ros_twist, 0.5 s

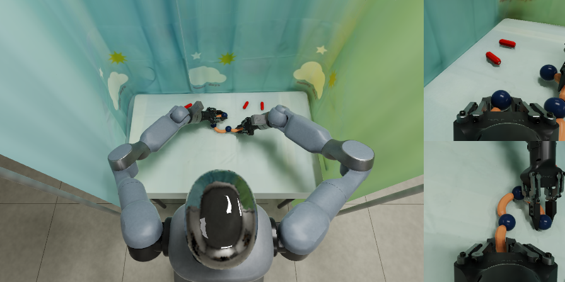R 546 -97 29, 17 57 -81, 96 10 27, 18. L 645 -38 15, 33 -75 -57, -92 -40 0, 34. Camera -33 7 1215, 40 2 -92, 1 -100 -2

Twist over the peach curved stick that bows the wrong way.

right_twist: {linear: {x: -0.004, y: -0.001, z: -0.015}, angular: {x: 0.11, y: -0.54, z: -0.01}}
right_gripper: {position: 0.000}
left_twist: {linear: {x: 0.000, y: 0.000, z: 0.000}, angular: {x: 0.00, y: 0.00, z: 0.00}}
left_gripper: {position: 0.000}
